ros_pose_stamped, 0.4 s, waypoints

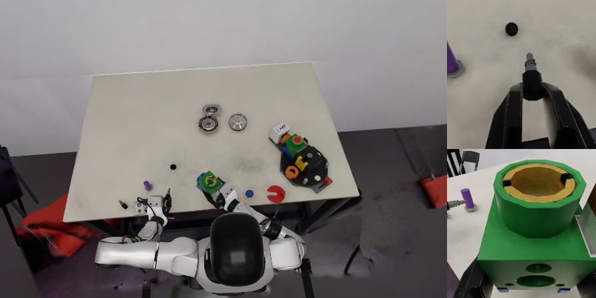R 280 62 94, 70 71 -9, 71 -71 -3, 63. L 242 229 83, 87 -19 -46, -14 -98 14, 16. Camera -100 35 1049, 49 -3 -87, -5 -100 0
right_pose: {position: {x: 0.2798, y: 0.0621, z: 0.0938}, orientation: {x: -0.685, y: -0.274, z: -0.620, w: 0.267}}
right_gripper: {position: 0.0634}
left_pose: {position: {x: 0.2416, y: 0.2288, z: 0.0830}, orientation: {x: 0.853, y: -0.025, z: 0.513, w: 0.097}}
left_gripper: {position: 0.0158}

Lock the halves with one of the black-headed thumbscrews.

right_pose: {position: {x: 0.2739, y: 0.0652, z: 0.0927}, orientation: {x: -0.684, y: -0.277, z: -0.615, w: 0.277}}
right_gripper: {position: 0.0495}
left_pose: {position: {x: 0.2315, y: 0.1925, z: 0.1056}, orientation: {x: 0.829, y: -0.136, z: 0.492, w: 0.228}}
left_gripper: {position: 0.0010}
